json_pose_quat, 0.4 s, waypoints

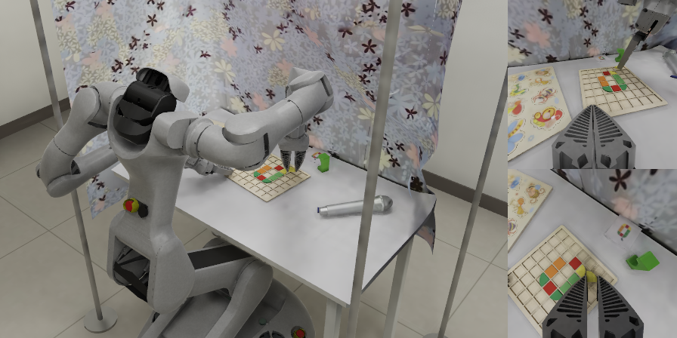R 589 22 39, 19 15 -97, 60 -80 0, 22. L 451 194 19, 75 -25 -61, -32 -95 0, 0. Camera -855 -990 1234, 64 52 -56, 63 -77 0
{"right": {"position": [0.589, 0.022, 0.039], "rotation": [0.039, -0.941, -0.316, -0.112], "gripper": 0.022}, "left": {"position": [0.451, 0.194, 0.019], "rotation": [0.072, 0.885, -0.146, 0.437], "gripper": 0.000}}

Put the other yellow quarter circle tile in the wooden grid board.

{"right": {"position": [0.591, 0.049, 0.041], "rotation": [0.059, -0.879, -0.459, -0.112], "gripper": 0.019}, "left": {"position": [0.450, 0.194, 0.017], "rotation": [0.073, 0.886, -0.145, 0.434]}}
